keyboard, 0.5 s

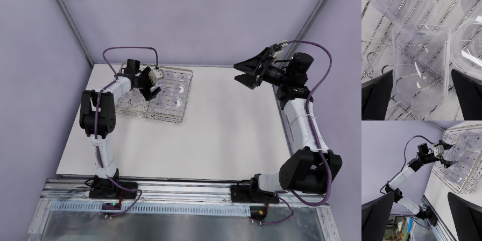R 214 522 512, -80 8 59, 29 92 27, 90. L -152 814 668, 54 70 48, 44 26 -86, 90. Camera 889, 0 87 50, 100 -1 0

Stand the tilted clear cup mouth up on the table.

L> w1 x40
